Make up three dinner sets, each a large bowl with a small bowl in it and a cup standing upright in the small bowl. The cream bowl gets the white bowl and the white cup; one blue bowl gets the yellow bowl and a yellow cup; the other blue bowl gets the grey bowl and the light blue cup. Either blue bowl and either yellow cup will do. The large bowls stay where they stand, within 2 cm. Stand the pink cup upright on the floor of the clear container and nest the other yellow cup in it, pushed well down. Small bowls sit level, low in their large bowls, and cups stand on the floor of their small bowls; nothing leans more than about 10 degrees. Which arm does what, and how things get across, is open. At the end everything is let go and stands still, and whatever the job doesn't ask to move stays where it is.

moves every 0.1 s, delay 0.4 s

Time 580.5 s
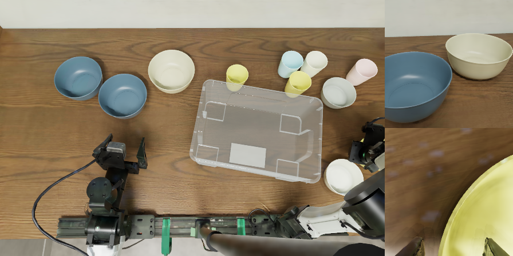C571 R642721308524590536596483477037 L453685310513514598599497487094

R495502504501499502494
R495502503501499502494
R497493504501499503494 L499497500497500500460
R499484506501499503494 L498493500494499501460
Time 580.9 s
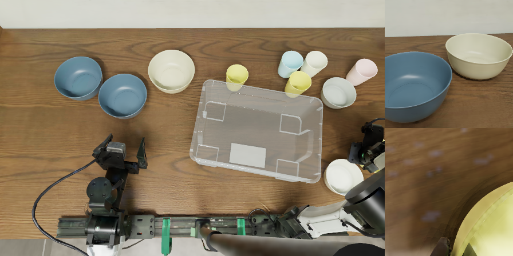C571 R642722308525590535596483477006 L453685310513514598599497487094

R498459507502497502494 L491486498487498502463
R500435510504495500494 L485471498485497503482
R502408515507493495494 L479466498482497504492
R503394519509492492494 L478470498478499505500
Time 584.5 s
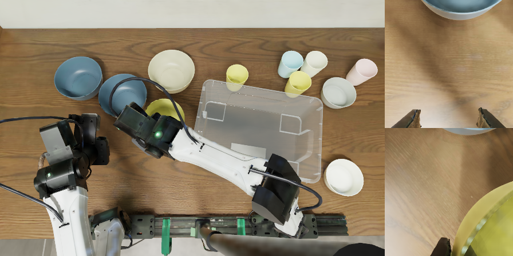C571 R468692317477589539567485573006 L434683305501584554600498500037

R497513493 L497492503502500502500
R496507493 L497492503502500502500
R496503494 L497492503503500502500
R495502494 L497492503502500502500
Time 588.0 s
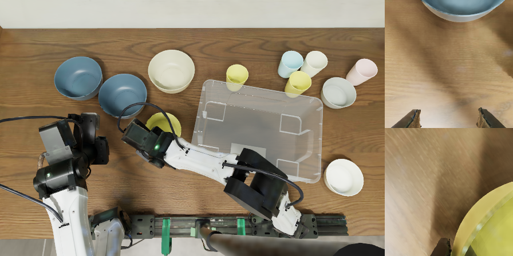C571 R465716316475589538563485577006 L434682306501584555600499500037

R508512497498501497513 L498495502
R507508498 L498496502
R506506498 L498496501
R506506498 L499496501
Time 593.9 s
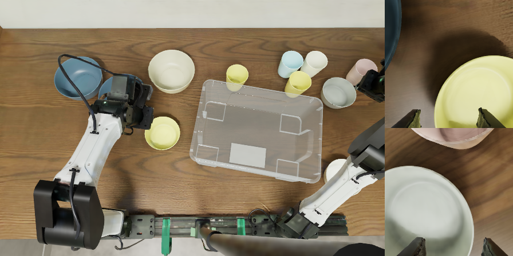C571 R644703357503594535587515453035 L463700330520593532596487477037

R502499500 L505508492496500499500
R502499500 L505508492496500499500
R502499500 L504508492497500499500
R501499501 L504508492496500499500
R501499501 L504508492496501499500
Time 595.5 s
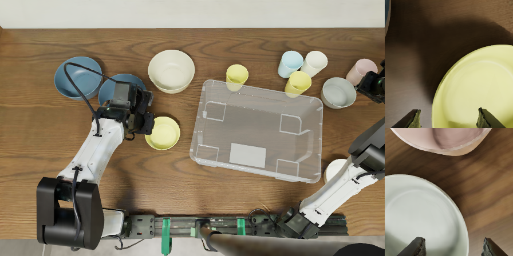C571 R646707358505593537587515452035 L464707328520592532596487477037

R497513496499500501465 L502515490496499499463
R497509496499500501465 L501511491497499499463
R497508496498500501488 L501509491497499499487
R498509494497500500495 L500510490496499500500
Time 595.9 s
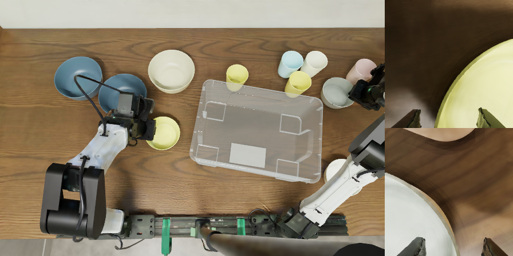C571 R645719357504593536586515452035 L463718327521593532596486477037

R498508495 L499510490496499500500
R498508495 L499510490496499500500
R499500496 L499503492496499501496
R500491498 L500497493496499501496
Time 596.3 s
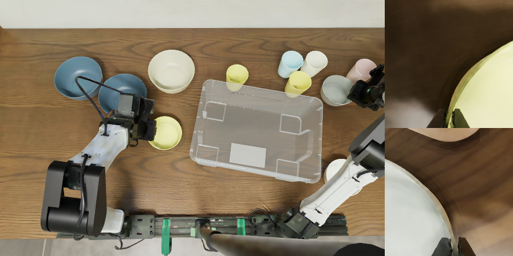C571 R645719357502593538586517453005 L464719327522592532596485477005

R498467499498497499496 L499478496496498501496
R498443503500495498496 L498458502499497500496
R489423504503491496496 L491437515503495500496
R481412506505487494496 L486424526507494500496
R464410502506484494496 L474428533507491500496
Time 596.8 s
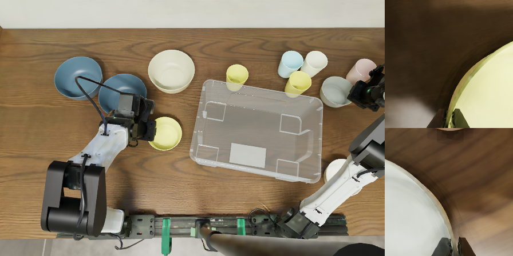C571 R644718356500594534586518452005 L464718325522593529596484478005

R450407505509481493496 L466436535505491500496
R434417504510478494496 L457451540504490500496
R425429501509477495496 L453467545502491500496
R418450494507477496496 L450488545500492500496
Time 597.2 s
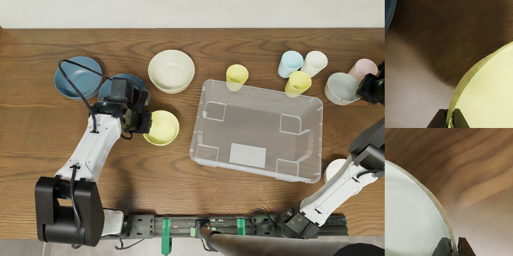C571 R640702352495596528587518454005 L461701327520594526597484483005

R412470488504477498496 L450500545500492500496
R411484486503477499496 L457511539500494499496
R412489487503478499496 L463518533500494499496
R412490485503478499496 L478523521500497498496
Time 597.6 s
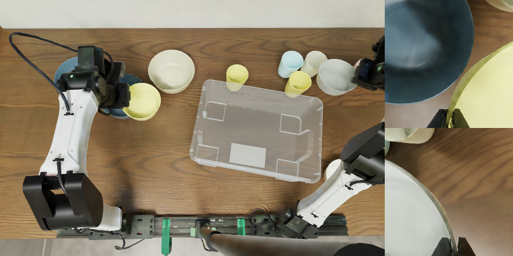C571 R621680353493594532595516473005 L446685342515593532599485496005

R412489484504479499496 L489526514
R413489483504480499496 L498520506
R415490483503481500496 L502520498
R417492483503482499496 L502518494497501498496
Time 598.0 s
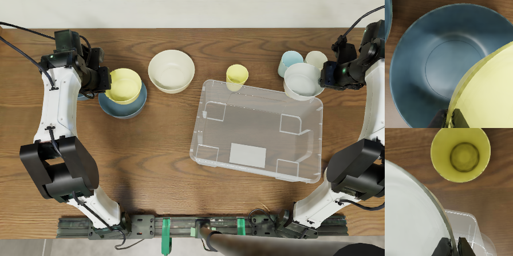C571 R592677349485594530599516496005 L431690354511594533599486506005

R418493483503483499496 L502514495497501498496
R419493482502484499496 L502511496498500498496
R420493482503484499496 L502510496498500498496
R420492484503484500496 L502511495497501498496
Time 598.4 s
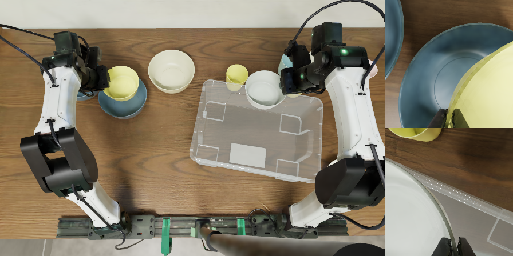C571 R562675346478594526596517521005 L429694358511593536599486506005

R419492488504484500496 L502509495497500498496
R419496490503484500496 L502509496497500498496
R419501489502484499496 L502509496497501498496
R421511488502484499496 L502509496497501498496
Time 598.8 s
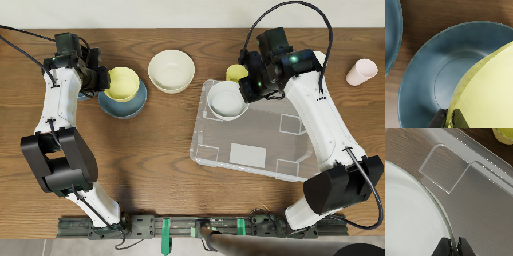C571 R534676340472594520589517542005 L429694358511593536599486506005

R423519488502484499496 L502509496498500498496
R430533489502484500496 L502508496498500498496
R435543491503485500496 L502508495498501498496
R449551491502486500496 L502508495498500498496
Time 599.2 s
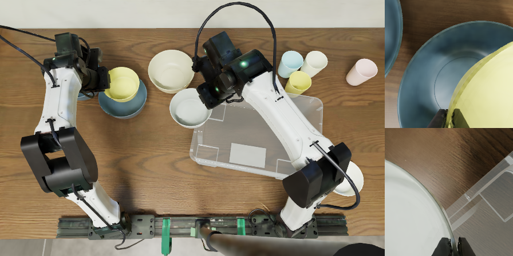C571 R505676336468594515578517560005 L429695358511593536599486506005

R460556490502487499496 L502508495498500498496
R476552490501489498496 L502508496498500498496
R488549490500490497496 L502507496
R495537491500492497496 L502507496
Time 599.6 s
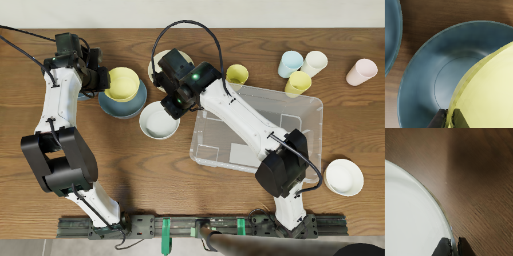C571 R482689333465593510567517572005 L429695358511593536599486506005

R497527492500493498496 L502507496
R497515492501494499496 L502507496
R497509492501494499496 L502507496
R497506491500495499496 L501506497
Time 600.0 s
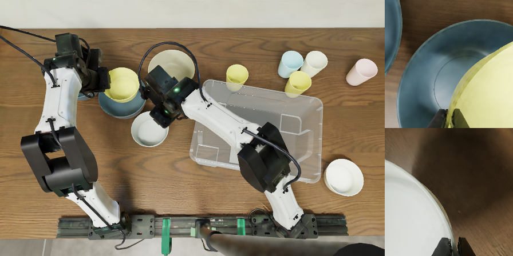C571 R474705333465593508561516577005 L429695358511593535599486506005

R497505492500495499496 L501504498
R497505492500496499496 L500503499
R497504492500496500496 L500503499
R497503492500496500496 L500503499
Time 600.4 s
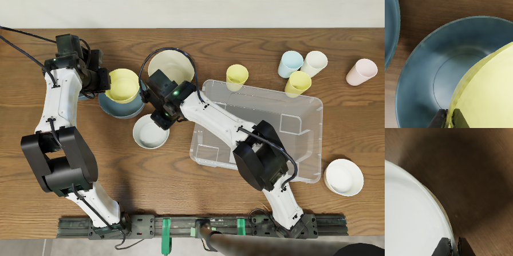C571 R473709333465593508560516579005 L429696357511593535599486506005

R497503492500496500496 L500503499
R497503492500496500496 L499502499
R497503492500496500496 L499502499
R497503492500496500496
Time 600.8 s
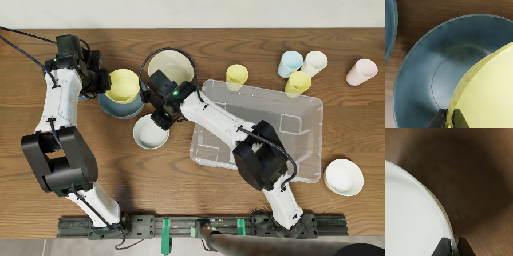C571 R473710333465593507560516579005 L430696357512593534599485506005

R498502493500496500496
R498500495
R499499498
R499498499
R499498499
R499498499
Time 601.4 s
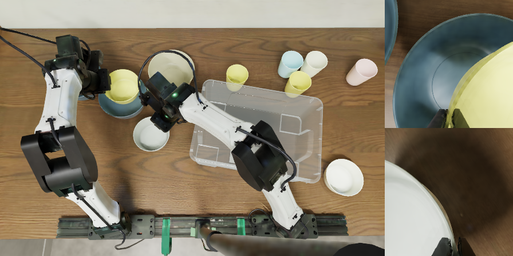C571 R473711331465594506557516580005 L430696357512593534599485506005

R499498499
R499498499
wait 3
R500498501
R500498501
R500498500
R500503501 L500508502499501503496
R500508501 L499517503499501506496
R500518501 L499534502499500506496
R501527500 L499546499498500505496
R502530499 L501546496497500503496
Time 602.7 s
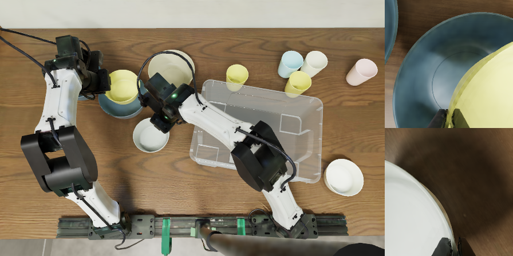C571 R473711331465594506556516581005 L429697357512593534599485506005

R504531498498501497496 L502540496497500503496
R504525498498501497496 L502525498499500503496
R503519498 L502515500
R504517498499501497519 L502507501500501503514
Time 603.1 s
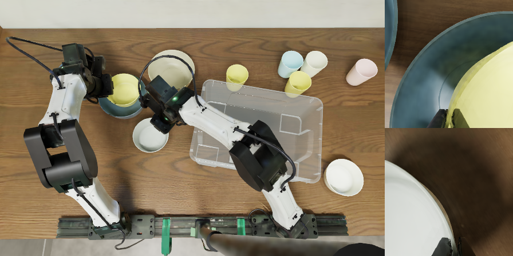C571 R472715332463593508556516581005 L428708358510593535599487507005

R505517498498501496519 L502504501499501503509
R506515498498501496514 L502503500499501502506
R505512500499501497500 L502502500
R505510500499501497500 L502501500
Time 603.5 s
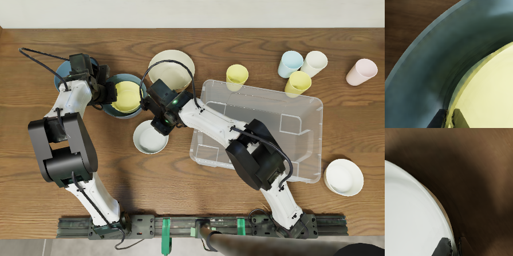C571 R471719331462592507555516582007 L428717357510593534599487507006

R505510500499501497500 L502501500499500503500
R504509501500501497500 L502501500499500503500
R504504502500501497500 L501498500499501503500
R504500502500501497500 L501494501
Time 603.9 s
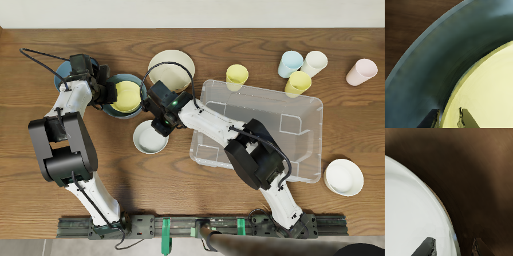C571 R471720331463592506555517582023 L428717357510593534599487507014

R504490504500501497500 L501488501
R502479507 L500483503
R498460512502502500500 L498470508502501503500
R496447516504503501500 L496459512503501504500
R503433520505509501540 L495447514505501504500
R511423524506515501540 L494438515507501504500
R525419532508522501540 L502432504509503504523
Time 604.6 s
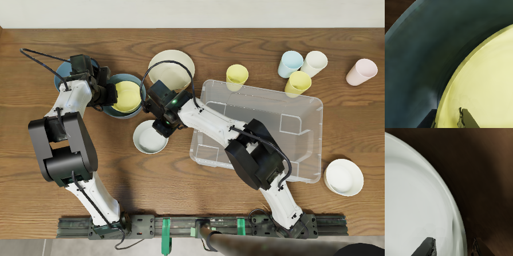C571 R473719329466594503556518581023 L429717355511595530599486507014

R536417540510527502531 L510427494510505504523
R553426549510533501519 L521431481511506503511
R563437553509535499500 L528439473511507502500
R569453553508537497500 L538457460508509501500
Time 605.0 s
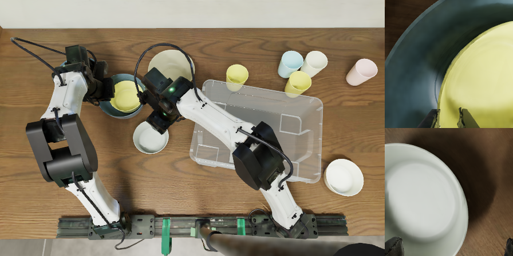C571 R474703330470595503560517578068 L429708355512596527599486507019

R572464553507537497500 L544473453505510499500
R575476552507538496500 L544485450505510499500
R577484552506538496500 L544491450505509498500
R577496550505538495500 L541498455506508498500
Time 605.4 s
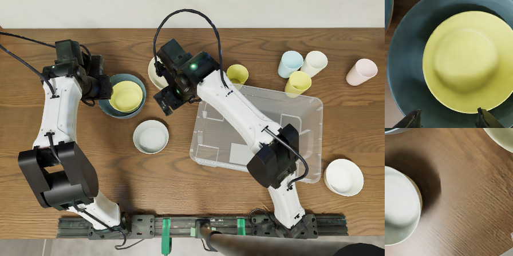C571 R489684342474595516580512559092 L433691348511593534599487503036

R576506550504538494500 L537504460506507498500
R570521545502535494500 L526516473504504498500
R565530540500533494500 L516524485503501499500
R551531531500527494500 L508525494
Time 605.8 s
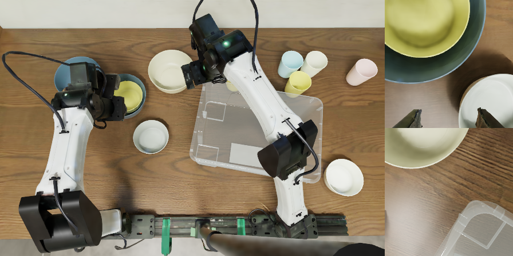C571 R511678357484595528596508528092 L446688330516592535599486492036

R539531524501522495500 L506522495
R526524516502516496500 L504512498
R520520507500512496500 L504508498
R517514503499510497500 L504503499
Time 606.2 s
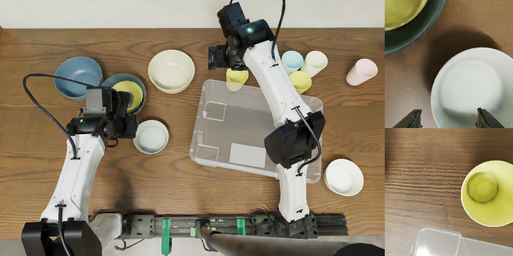C571 R531684370498595531600503497092 L453696322519590538598485486036

R515508504500508497500 L504500500
R515506503500507497500 L504498500
R515506503500506497500 L504498501
R514505503500506497500 L504498501
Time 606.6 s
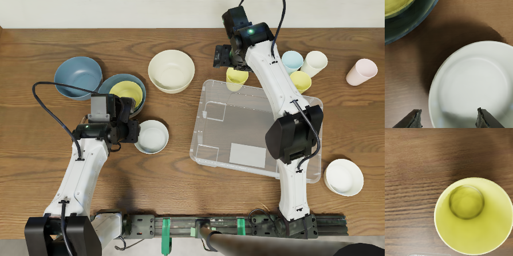C571 R535691374503595532599502486092 L454701321519590539598485487036

R514503503500506497500 L504498501
R514503504500505497500 L504498501
R514502504500505497500 L504498501
R514502504500505497500 L502498500
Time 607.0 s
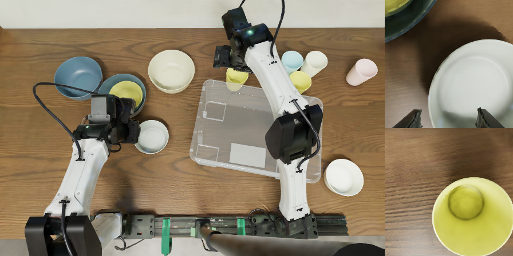C571 R535692374504595532599502484092 L454702321519590539598485487036

R514502504500505497500
R514502504500505497500 L499498501
R514502504500505497500 L499498501
R512502505501505498500 L499498501
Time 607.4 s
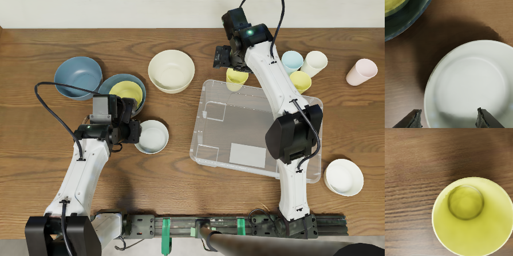C571 R535692374504595532599502484092 L455702321520590539598484486036

R507501504501503499500 L499498501
R503499502 L499498501
L499498501
L499498501
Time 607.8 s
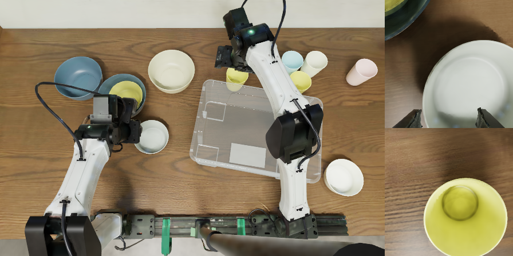C571 R538693374506595531598500482092 L455702321520590538598484487036

L499498501
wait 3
L500498500
L500498500
L501498500
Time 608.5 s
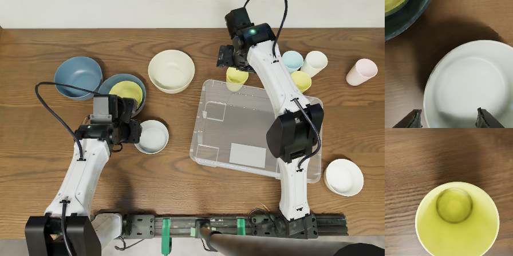C571 R539693374507595531598499480092 L455702321519590539598485487036

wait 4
R500508499 L494505501
R501517498500501500500 L488511501500498500500
R503533494 L488529500
R503538493 L489546498497498500500
R503532493 L493551494495499500500
R502524493 L494548491493500500500
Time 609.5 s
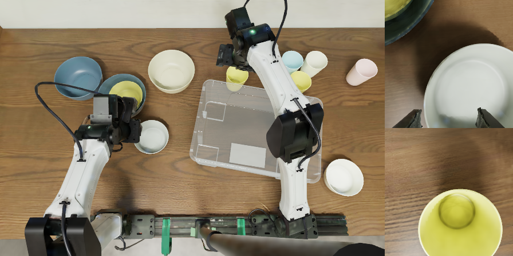C571 R539695376507594533598500480092 L455701322519589541598485487036

R502513494 L495534493495500500500
R502507495 L495525494496500500500
R501500496500500500465 L496516493496500500464
R501495497501500500465 L495512494496500500464
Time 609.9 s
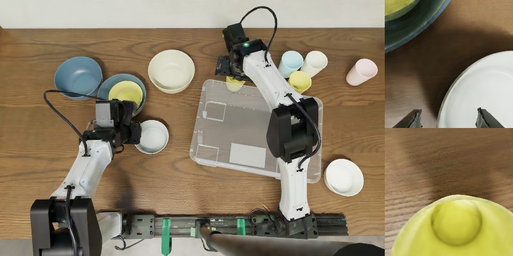C571 R539710375507595531598499479092 L453712324518588543598486488036

R501494497501500500483 L495510494497500500487
R501495497501500500484 L495510494497500500500
R501495496500500500484 L495510494497500500500
R501495496 L495510494496500500500
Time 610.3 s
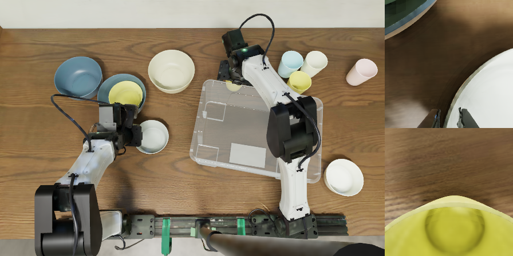C571 R539714375508595531598499479075 L453717324519589542598485488009

R500487499 L495504495496500500496
R500480502 L495499496496500500496
R500457505501498500490 L495483498497500500496
R498438510504497500490 L495467502
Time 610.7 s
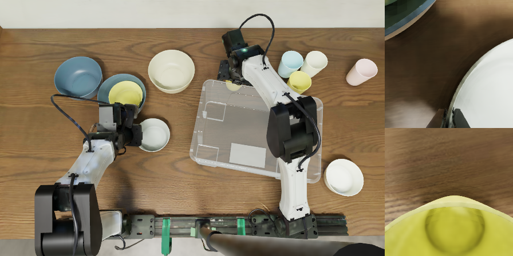C571 R539714375508595531598499479075 L453717324519589542598485488005

R498426506506492500490 L495446507
R498422501508488500490 L495430514505500501496
R494422489508480499490 L484431521506496501496
R488414482510475500490 L474437528506493501496
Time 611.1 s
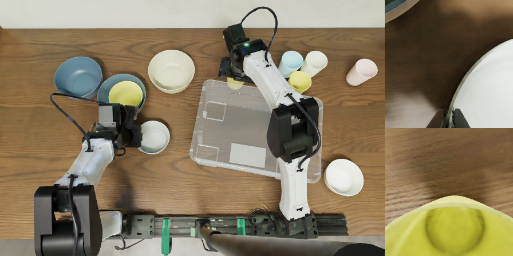C571 R540706374508595529598498478075 L453716321519591536598484489005

R471414469511470502490 L460453534504489501496
R455419461511467503490 L452466538502488501496
R437442450506466503490 L446481540499487500496
R426465444501467502490 L444487539499487500496
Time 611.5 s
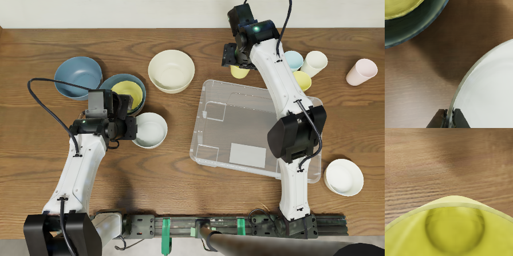C571 R540687374507594532599497488075 L451697323518591538598484492005

R425487444498471501490 L443490540500487500496
R429500443496474500490 L443493540500487500496
R433509443495477500490 L442497540499486500496
R434512444496479500490 L441500539499485500496
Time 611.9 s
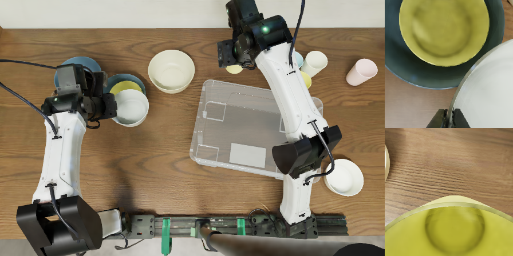C571 R529665363495591541599498515075 L437685336512590542599484507005

R437517445497480501490 L441503538499484499496
R440521446497481501490 L440504538499483499496
R445528447497483501490 L441509536499483499496
R448533449497484501490 L442513535499483499496
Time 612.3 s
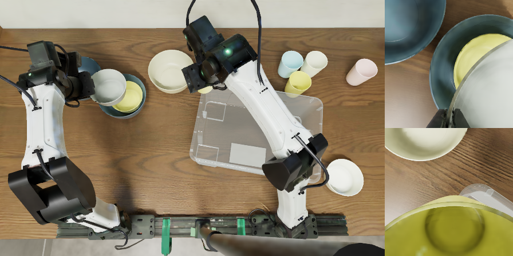C571 R505669347487593534592498540075 L419683350505590544597485520005

R457539453497486500490 L450519528499485499496
R464542459497487500490 L456524523499486499496
R477542468497489500490 L470527512498490499496
R485540475497491499490 L480528505499493499496
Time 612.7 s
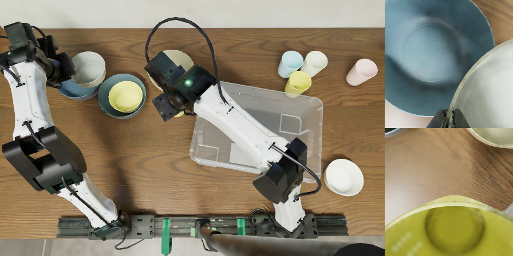C571 R485680333482594529582498558075 L402684364498590544592485535005

R493532481497493498490 L486523501500496500496
R495523485497494499490 L490523496498497499496
R497516487497494499490 L492520492496497498496
R497511487497495498490 L491514494497497498496
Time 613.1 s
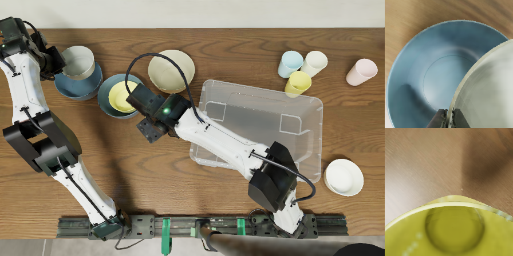C571 R473693323478594527574498567075 L392690371493590544588485545005

R497508488497495499490 L491512495498498499496
R497507488497495499490 L491512495498498499496
R497507488497495499490 L491512495498498499496
R497507488497495499490 L492512494497498498496
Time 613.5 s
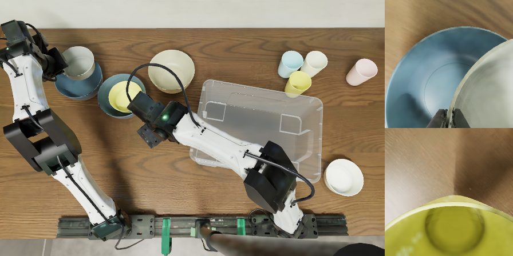C571 R473698322477594526574499568075 L391693372492589544587485546005

R497507488497495499490 L492512494497498498496
R497507488497495499490 L491512494497498499496
R497506490498496499490 L492512494497498499496
R498504493499497499490 L492512494497498499496
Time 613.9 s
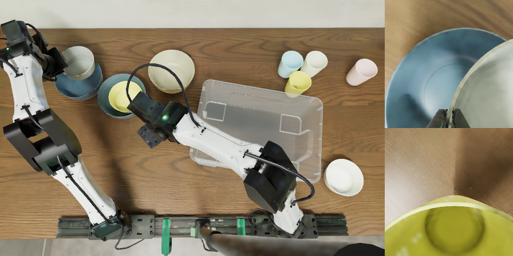C571 R473699322477594526574499568075 L391693373492589545587485546005

R499503496 L492512494497498498496
R500502498 L492512494497498498496
R500502499 L492512495498498498496
R500502499 L492512495498498498496
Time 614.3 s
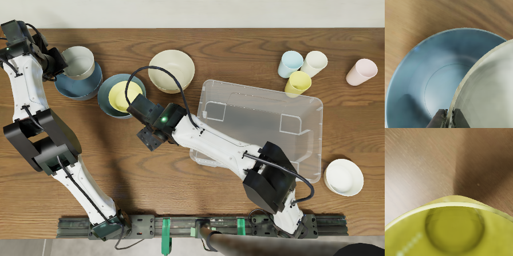C571 R472700320477594524571500570075 L390693373492589545587485546005

R500502499 L492512494497498498496
R500502499 L492512494497498498496
R500502499 L492512495497498498496
R500502499 L492512495498498498496
L492512495498498498496
L492512494497498498496
L492512494497498498496
L492512495497498498496
L492512495498498498496
L492512495498498498496
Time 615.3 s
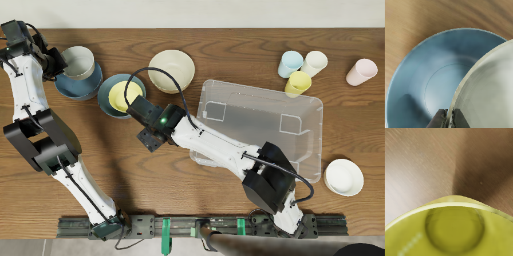C571 R472700319477595523571500571075 L390693373492589545587485546005

L492512494497498498496
R500504500 L489517492496498500496
R501508501 L485522490495498503496
R501517500 L485539489495498503496
R501525500 L486553489495498502496
R502528500 L490557488495499500496
R503527499 L491555489495499499496
R502520500 L492551490495500499496
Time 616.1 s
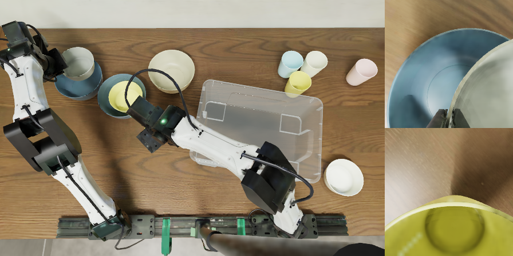C571 R472702319477594524571500571075 L390695373490589544587487547005

R501515501 L493549489494500499496
R501510501 L493539489495500499496
R501507501 L493531490495500499496
R502506500499500499519 L493523490496500499514
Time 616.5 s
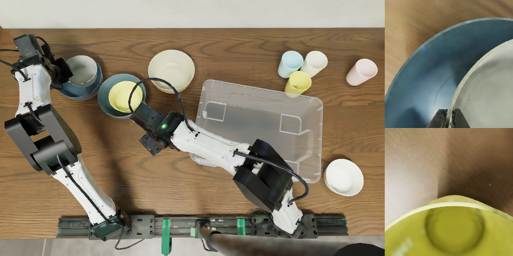C571 R472711319477595523570500571075 L388708373488589545587488548005

R503505499499500499519 L493521491496500499509
R503505499499500499514 L493521490496500499505
R502502500 L493520490495500499500
L493520490495500499500
